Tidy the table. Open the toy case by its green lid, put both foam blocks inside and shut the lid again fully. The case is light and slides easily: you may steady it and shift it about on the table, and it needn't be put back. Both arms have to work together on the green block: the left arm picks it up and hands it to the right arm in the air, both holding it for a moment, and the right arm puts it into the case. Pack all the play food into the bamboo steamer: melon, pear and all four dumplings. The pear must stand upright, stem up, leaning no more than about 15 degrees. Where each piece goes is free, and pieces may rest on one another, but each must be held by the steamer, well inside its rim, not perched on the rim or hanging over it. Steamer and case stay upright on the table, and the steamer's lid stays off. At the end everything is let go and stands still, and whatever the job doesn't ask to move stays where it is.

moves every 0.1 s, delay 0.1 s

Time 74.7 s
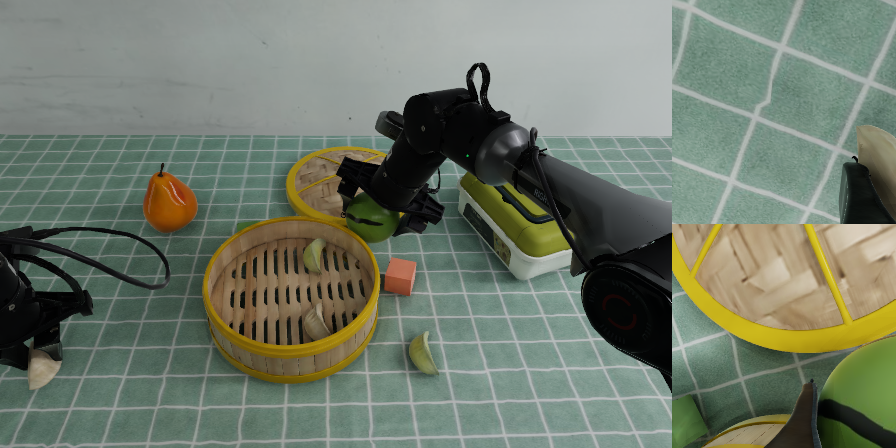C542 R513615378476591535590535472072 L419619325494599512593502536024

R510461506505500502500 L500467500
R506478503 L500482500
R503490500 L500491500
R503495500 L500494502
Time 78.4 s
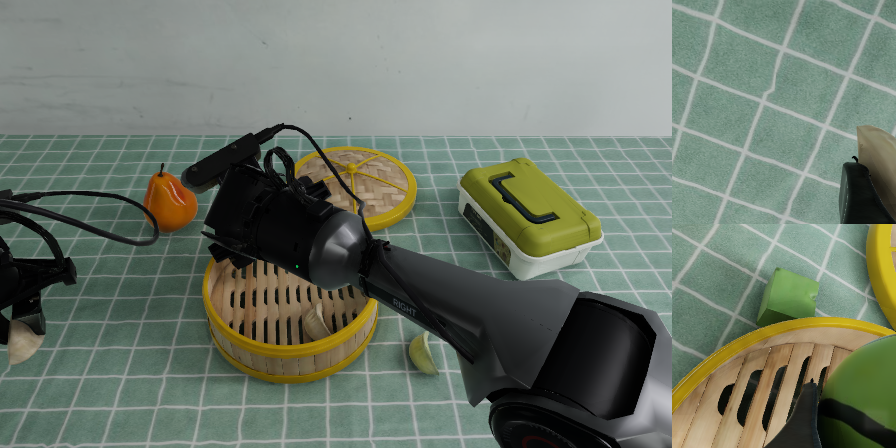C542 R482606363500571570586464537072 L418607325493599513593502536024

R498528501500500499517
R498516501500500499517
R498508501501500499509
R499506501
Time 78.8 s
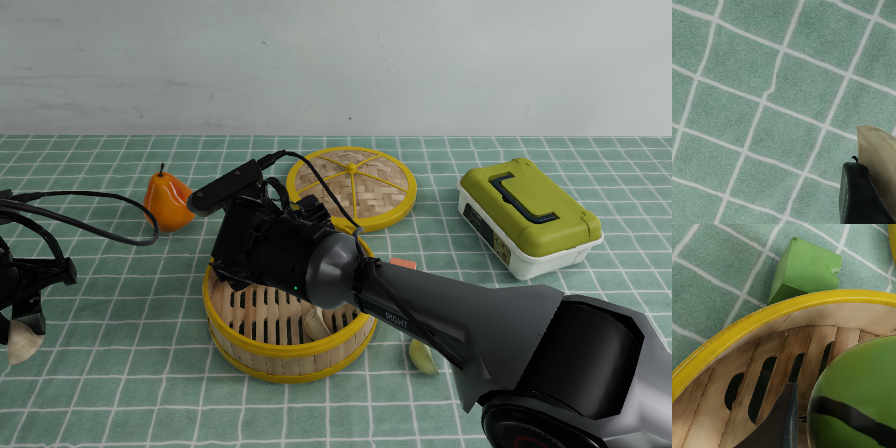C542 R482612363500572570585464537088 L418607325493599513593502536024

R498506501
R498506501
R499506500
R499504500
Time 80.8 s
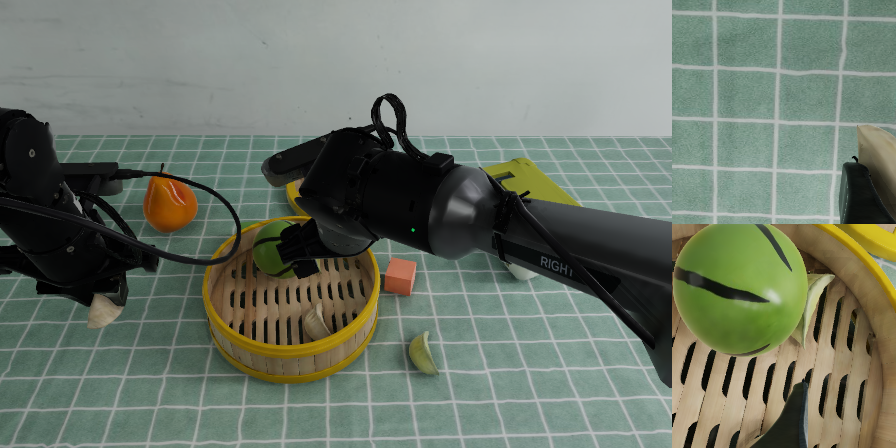C542 R505601350503584555592477530080 L440603333499598522600501501024

R533505481489506505495 L528500511502513501500
R532505481489505504495 L528500511502513501500
R532505481490505504500 L529500511502513501500
R532506480490505504500 L529500511502513501500
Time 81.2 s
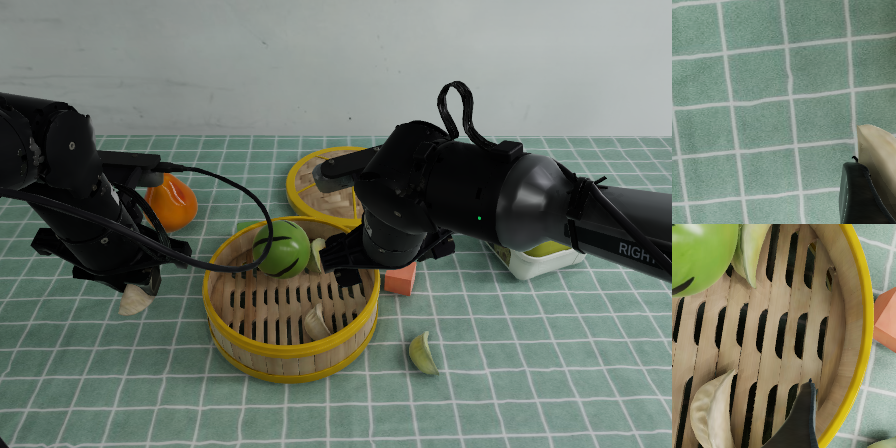C542 R516603345503590544596484525073 L448602336501597524599502487024

R532506480489505504500 L528500511502513501500
R532506480489505505495 L528500511502513500500
R532506480489505505495 L528500511502513500500
R532506480489505504495 L529500511502513500500
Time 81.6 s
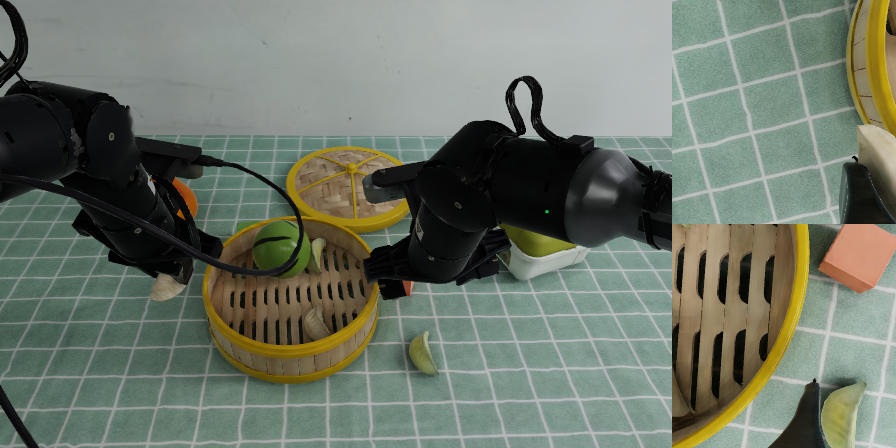C542 R526605340503594534597490520070 L455601339504596527597503475024

R531506480490505504500 L530500511502513501500
R533506479489505504500 L535500512503516501500
R536506478489506504500 L540499513503518501500
R531505481490504503500 L536500511502516501500
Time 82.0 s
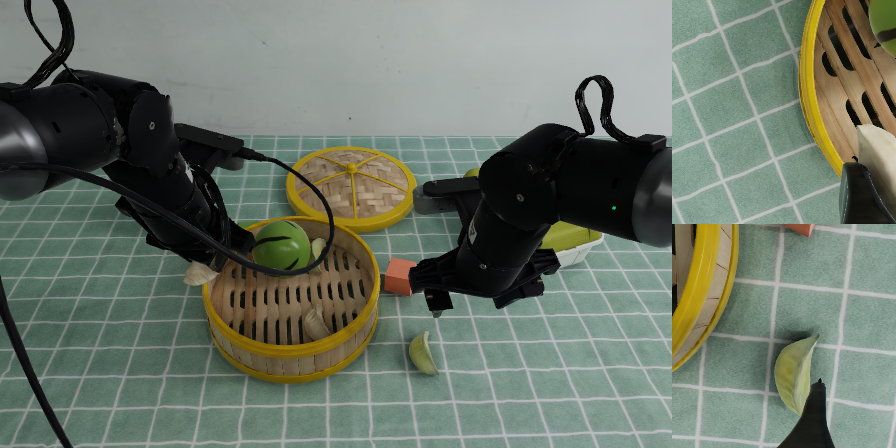C542 R538608334501597522599496513066 L466599344508595529591505459024

R518502486493502502500 L537499512502517501500
R507500491496500502500 L539500512502518501500
R502498493 L535501509502516502500
R501498494 L537500509502517502500
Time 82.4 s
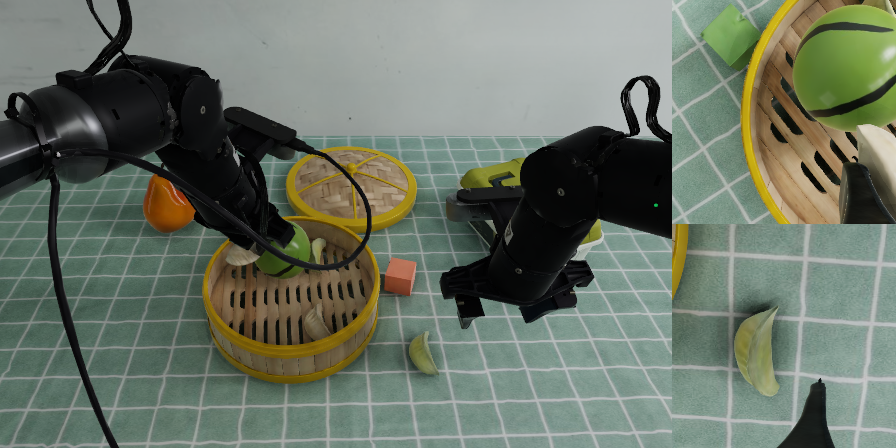C542 R544609331500599517599499510066 L478597349514594531582507443024

R501498495 L539500510502518502500
R501498495 L535500509501517501500
R501499495 L537502509501517501500
R500499497 L539502510501518502500
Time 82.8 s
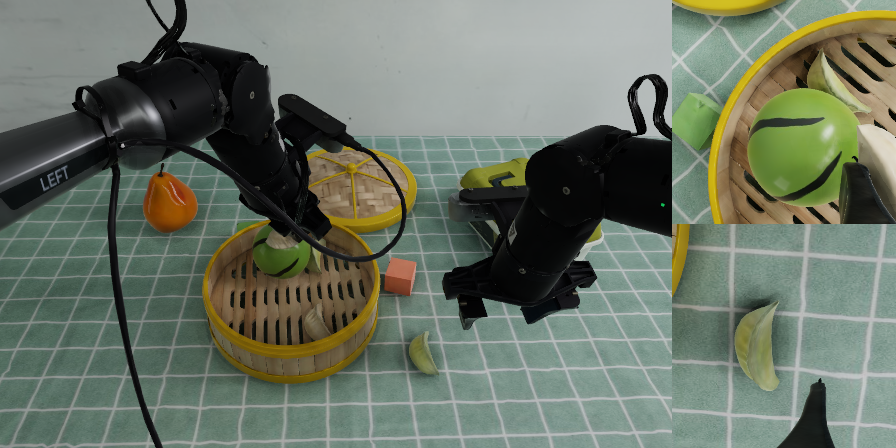C542 R544609330499599516599500511066 L489596354519593532570510429024

R500500498 L535503508501516502500
L526519504500512502500
L518532502499507501500
L512533502499504501500
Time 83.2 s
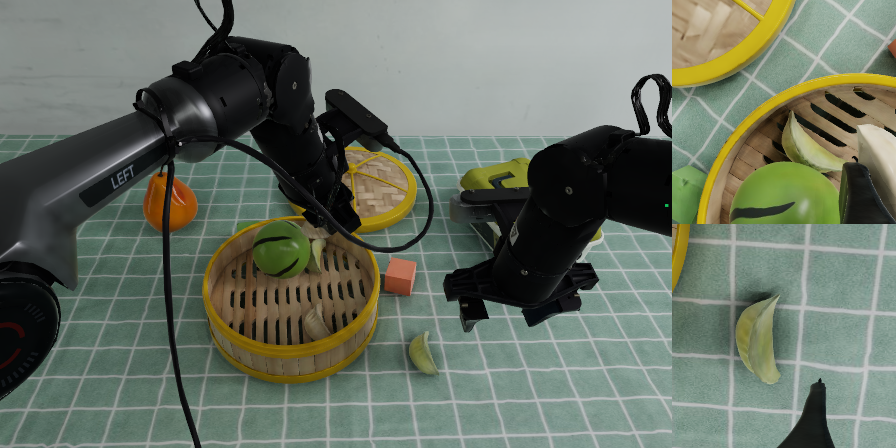C542 R544609329498599515599500511066 L499597357523592531558512419024

L509533501
L506531499
L505528498
L505524497
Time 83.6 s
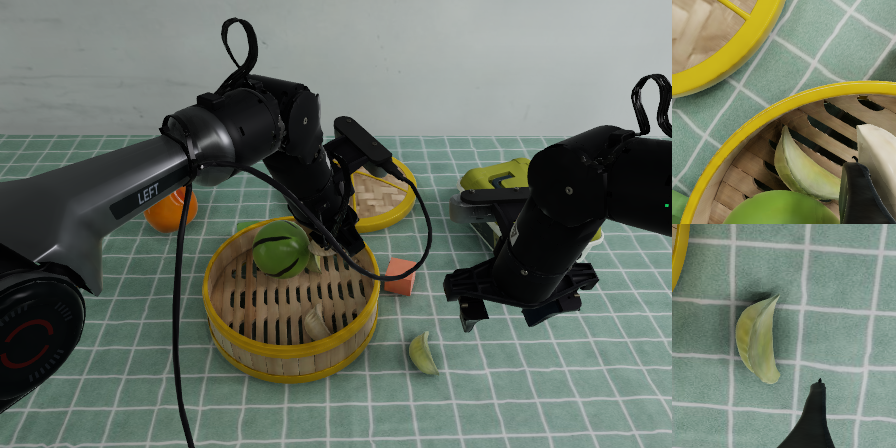C542 R544609329498599515599500511066 L500605358523593530556513418024

L504521497
L504519497
L504518497
L504518496
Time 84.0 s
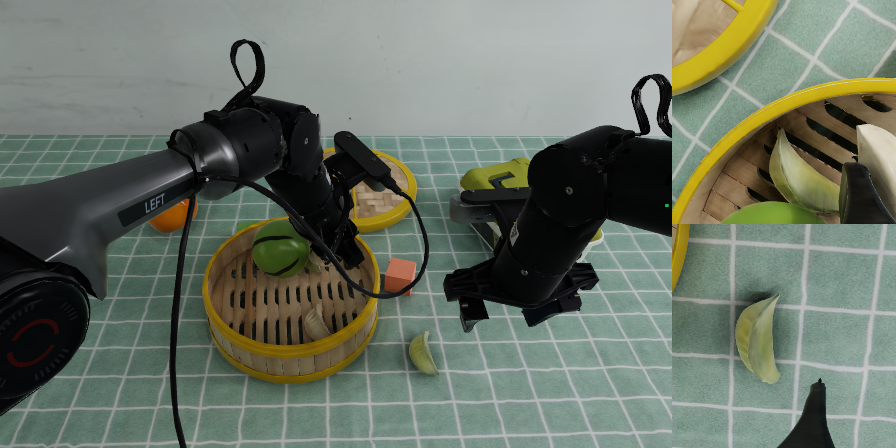C542 R544609329498599515599500511066 L500610358523592530556513418024

L504518496
L504518496
L504515496
L504512496
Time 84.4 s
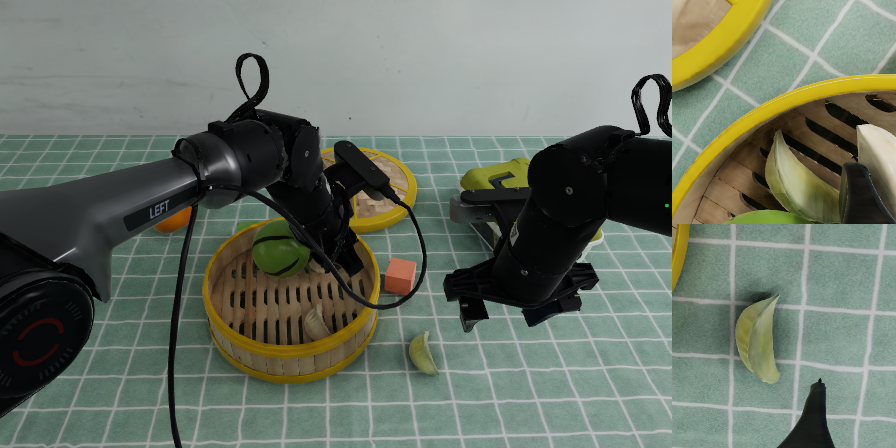C542 R544609329498599515599500511066 L500613358523592530556513418024

L504510496
L504509496
L503509496
L503507496
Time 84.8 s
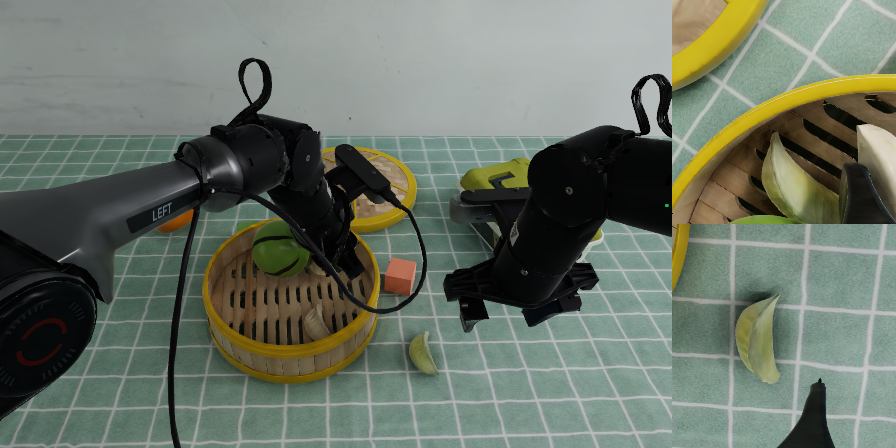C542 R544609329498599515599500511066 L501614358523592530556513418024

L501505498
L500503499
hold
hold
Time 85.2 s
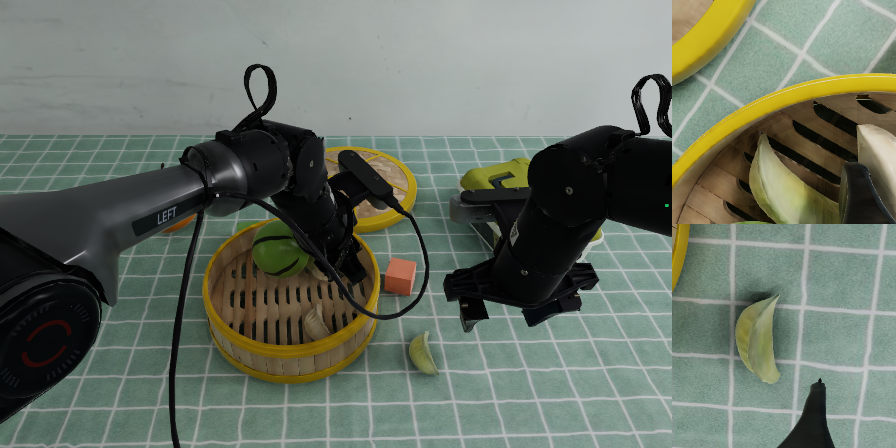C542 R544609329498599515599500511066 L501615357523593529555512418024

L499501500500500500514
L499501500500500500513
L500501500500500500507
hold
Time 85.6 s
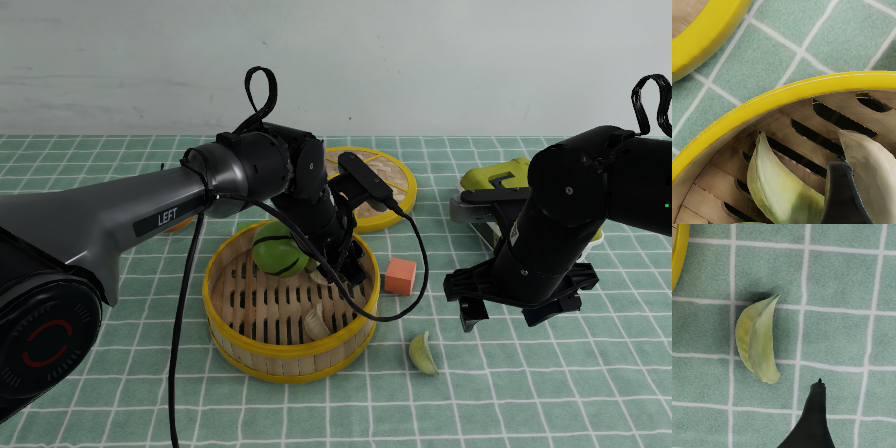C542 R544609329498599515599500511066 L501616357523593529555512417036

L500498501
L500498501
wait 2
L500487501
L500476501
L499463500
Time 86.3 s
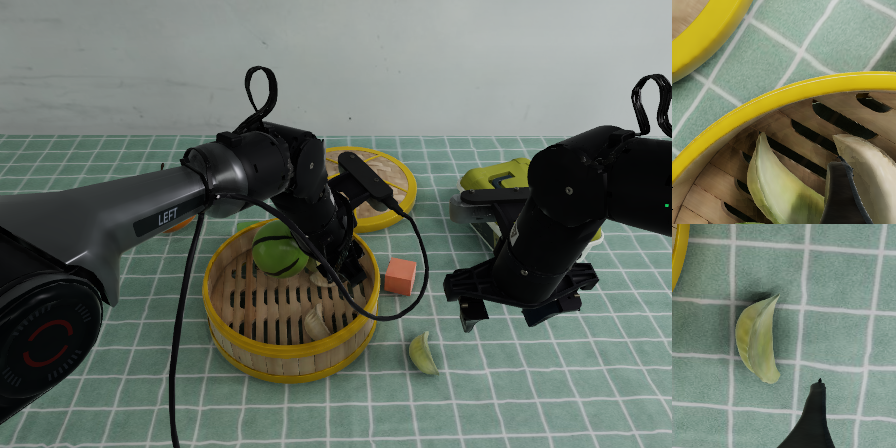C542 R544609329498599515599500511066 L501615357523593529555512417037

L498454499
L497457498
L486461503501495499500
L475466507501490498500
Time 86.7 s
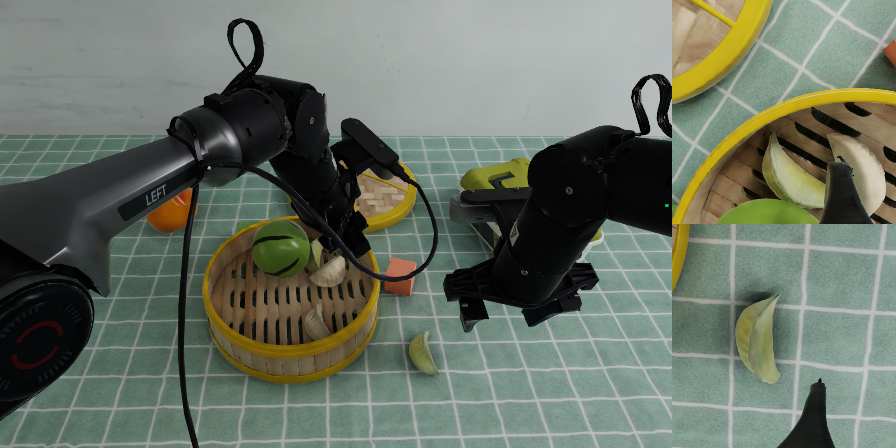C542 R544609329498599515599500511066 L502604357524593529554511417037

L474473508501490499500
R492500500 L466480513501487498500
R485500500 L462486517501485498500
R482500500 L462489517501485498500
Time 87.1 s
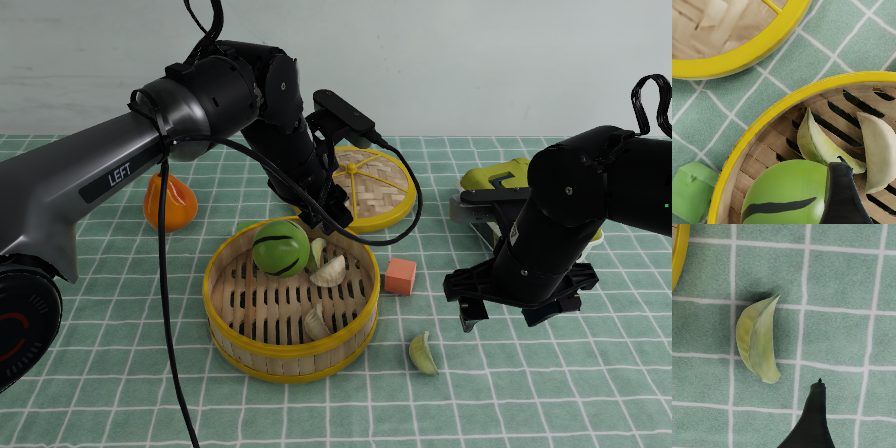C542 R544609329498599515599500511066 L494597360523592531563510423037

R473500502 L460493517501484498516
R466501502 L459494517502483498516
R467502502 L462495517502484498508
R472502502 L460495518502484498518
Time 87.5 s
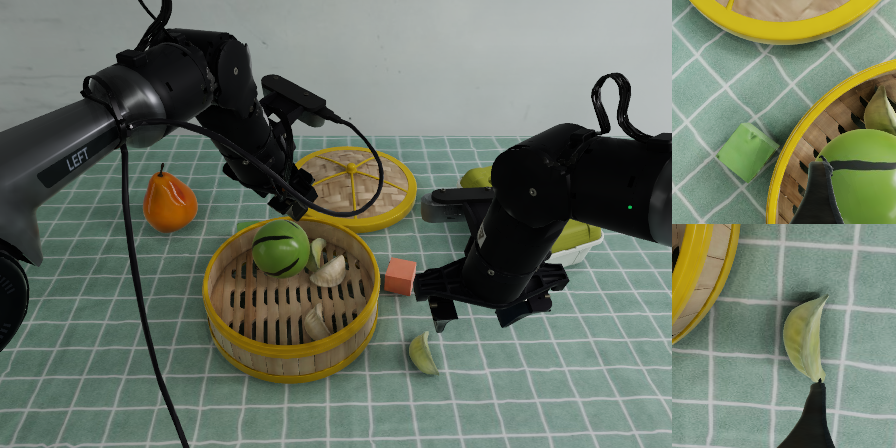C542 R535608329497599515599501511066 L483596366520592535576508435052

R478502503 L459495519502483498518
R482501503 L462495517502484498509
R489502503 L461496517502484498517
R494502502 L459496519502483498516
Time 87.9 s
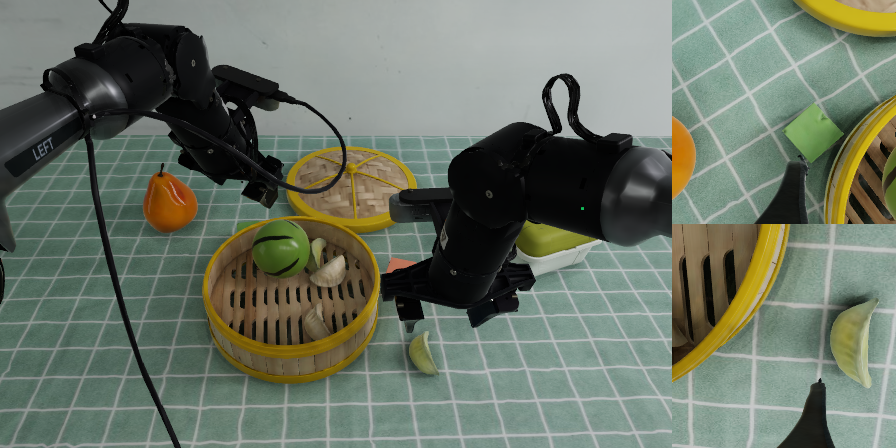C542 R528608329498599515599501510066 L471596371516591539586507450073

R497502502 L462497518502484498508
R497502503 L461498519502484498511
R497502503 L459500520502483498511
R497502503 L462500519502485498506
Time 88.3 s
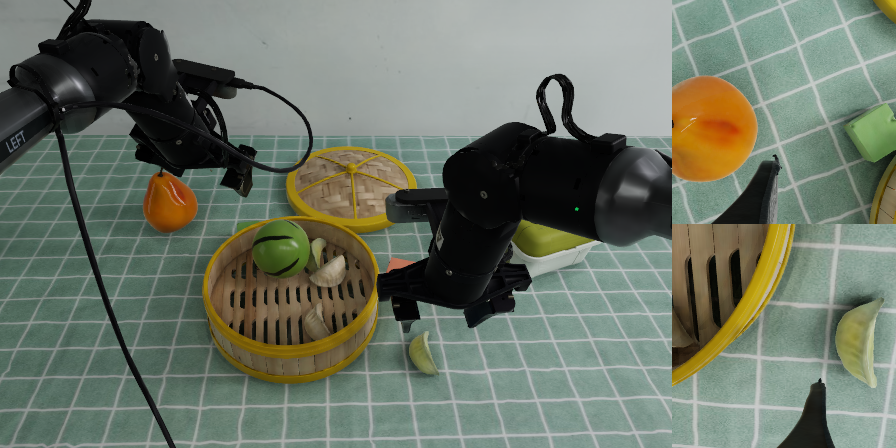C542 R528608329498599515599501510066 L459596376511590542594504465093

R498501502 L463500519502485498505
L466500518502486499500
L470500516502487499500
L473500513502489499500
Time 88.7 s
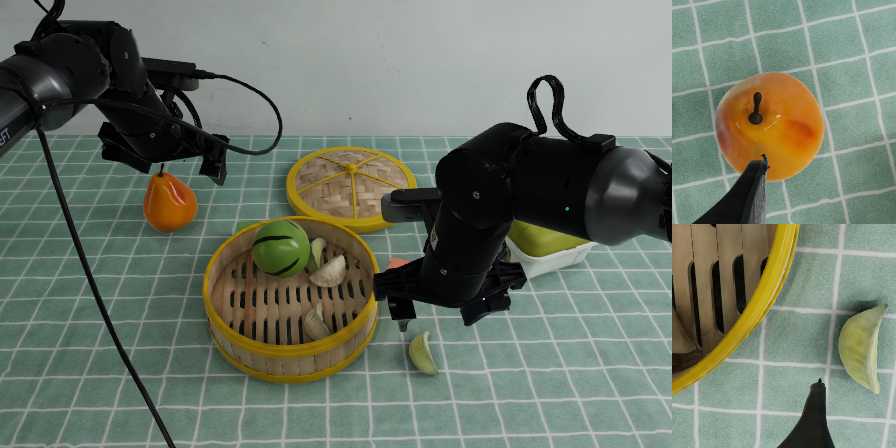C542 R527609329498599515599500511066 L449597382507589544598502480100

L481500509501492500500
L483499508501494500500
L485498507501494500500
L485499506501495500500
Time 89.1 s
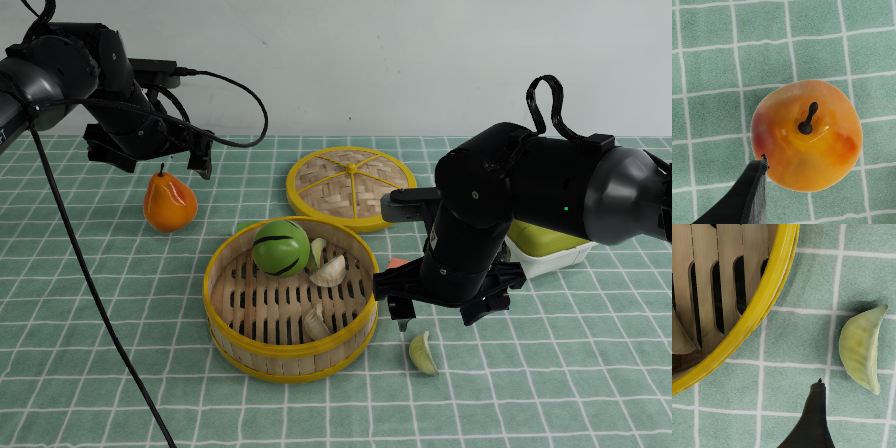C542 R527609329499599515599500511066 L443598385505589545599501488100

L486499505501495500500
L486499504501495500500
L487499505501495500500
L487498506501495500500
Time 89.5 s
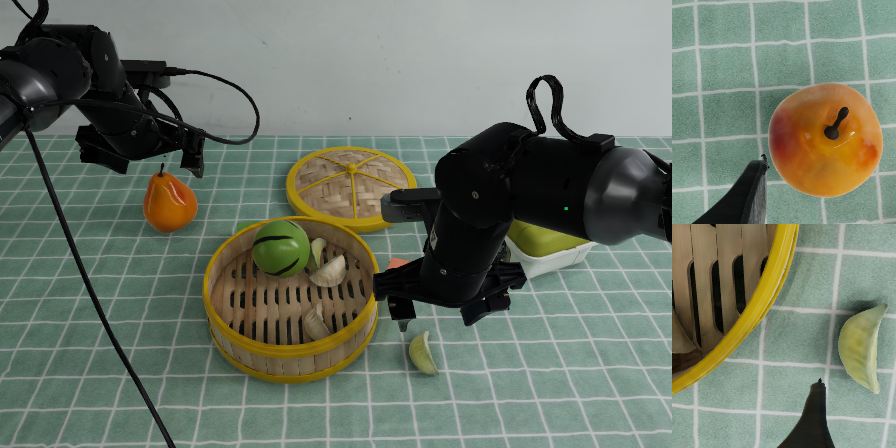C542 R527609329499599515599500511066 L440599386503589545600500492100

L489497505501496501500
L492497503501497501500
L494497501
L494497501
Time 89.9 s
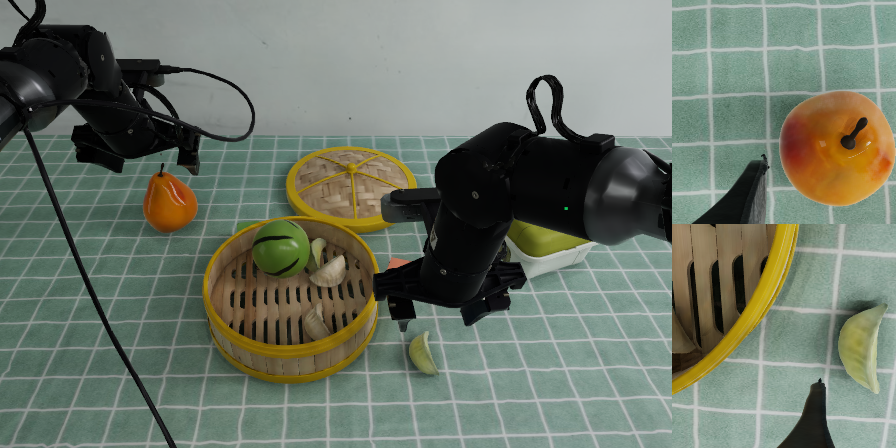C542 R527609329499599515599500511066 L439599387503589546600500495100

L494497501
L494497501
L495498500
L497499500
hold
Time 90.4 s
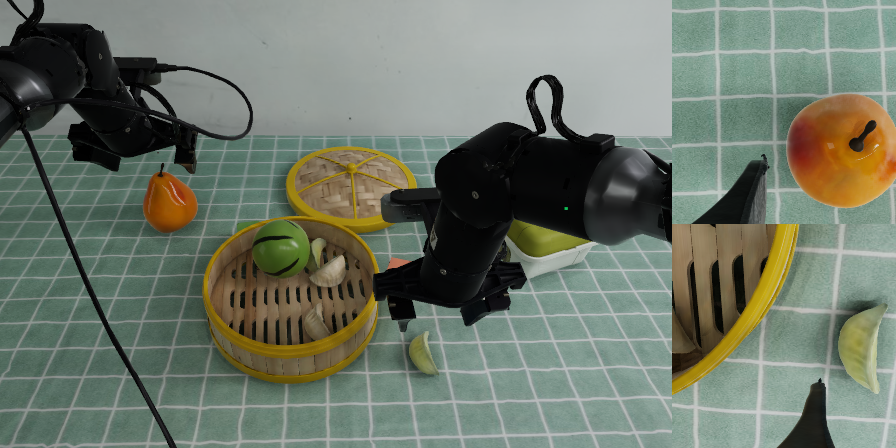C542 R527609329499599515599500511066 L438599387502589546600500496100

hold
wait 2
R500506501 L500510501
R500512502 L501519502
R500517503 L502529504
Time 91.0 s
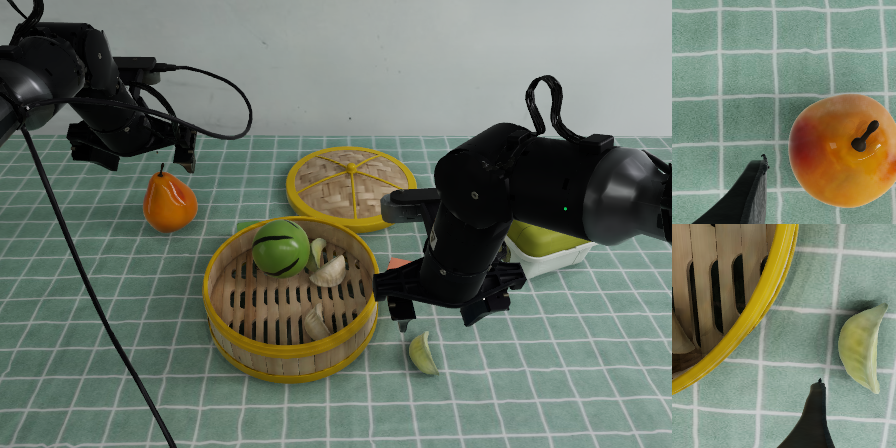C542 R527609329499599515599500511066 L437599387501589547600501497100

R500521504 L503536505
R501524504 L503537506
R501525505 L503535507
R501525504 L503532508
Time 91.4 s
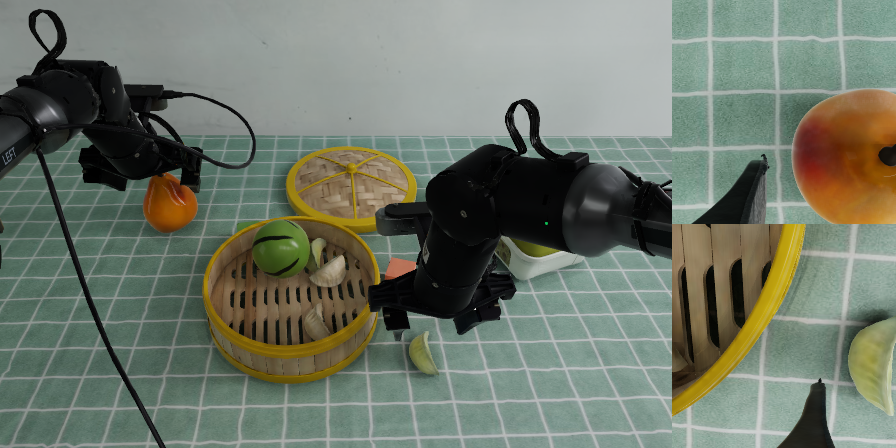C542 R526615330499599515599500511066 L437610389501589546600501497100

R502524503 L503530509
R503521503 L503527507
R503519503 L503524506
R503518503 L503516504
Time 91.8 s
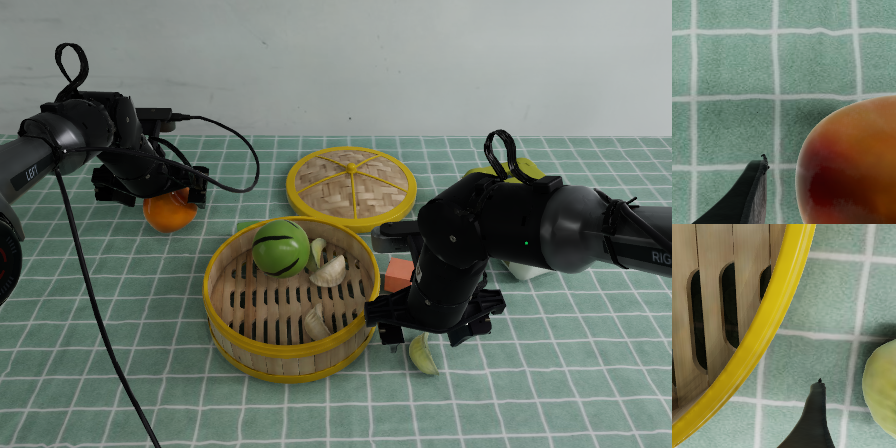C542 R526622331499599515599500512066 L437619391501589546600501497100

R504517502 L503509502
R504512502500501500495 L504504501500501500495
R504507501500501500495 L504502500501501500495
R504504501500501500490 L504502500501501500490
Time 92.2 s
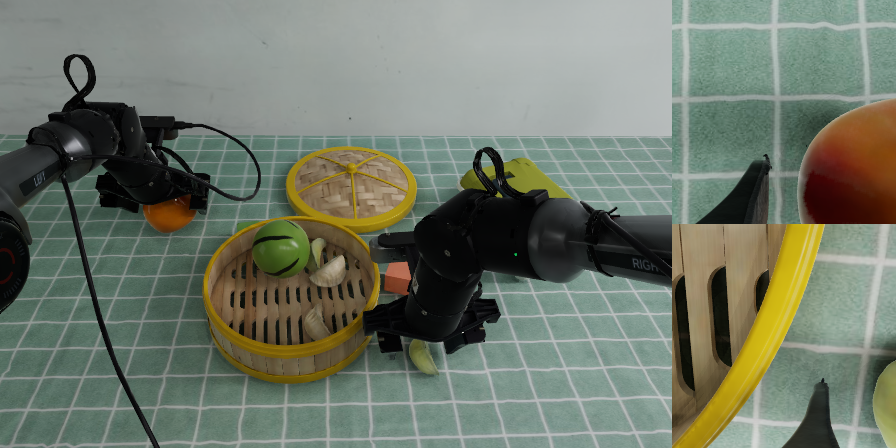C542 R525626331499599515599499512062 L437622392501589546600501497097

R505504501500501500490 L502501500500501500490
R504504501500501500490 L502500500500501500490
R504503501500501500490 L502500500500501500490
R504503500500501500490 L501500500500501500490
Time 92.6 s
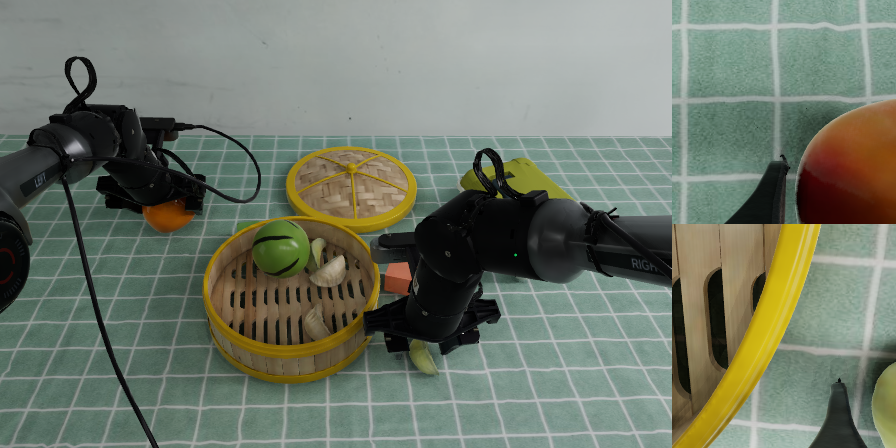C542 R526626331499599515599500512050 L437622392501589546600501497084

R503502500500501500490 L501500500500501500490
R501501500500501500490 L501500500500501500490
R500500500501500500490 L501500500500500500490
R500499500500500500490 L501500500500500500490
